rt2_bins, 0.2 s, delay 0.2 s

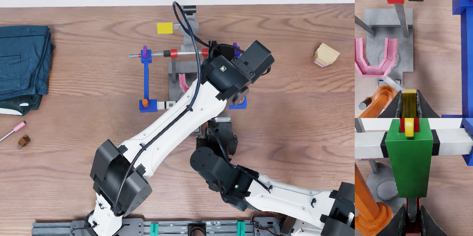R 283 -43 127, 94 1 -33, 1 -100 0, 13. L 351 -42 207, 47 2 -88, 1 -100 -2, 12. Camera 22 55 891, 33 0 -94, -1 -100 0

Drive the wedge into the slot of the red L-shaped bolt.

0 126 124 125 125 118 127 255 126 130 123 130 130 128 255
